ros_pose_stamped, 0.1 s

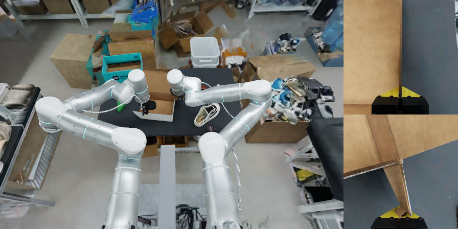R 789 -80 69, 31 -14 -94, 85 -40 34, 0. L 632 205 87, 0 0 -100, -99 13 0, 2. Camera -117 -18 1266, 53 2 -85, 0 -100 -2
right_pose: {position: {x: 0.7893, y: -0.0801, z: 0.0694}, orientation: {x: 0.831, y: 0.528, z: 0.095, w: 0.146}}
right_gripper: {position: 0.0000}
left_pose: {position: {x: 0.6317, y: 0.2053, z: 0.0870}, orientation: {x: 0.660, y: -0.751, z: -0.001, w: 0.002}}
left_gripper: {position: 0.0024}

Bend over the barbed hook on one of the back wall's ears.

right_pose: {position: {x: 0.7893, y: -0.0758, z: 0.0703}, orientation: {x: 0.838, y: 0.518, z: 0.093, w: 0.147}}
left_pose: {position: {x: 0.6307, y: 0.2064, z: 0.0850}, orientation: {x: 0.660, y: -0.752, z: -0.003, w: 0.003}}
left_gripper: {position: 0.0000}
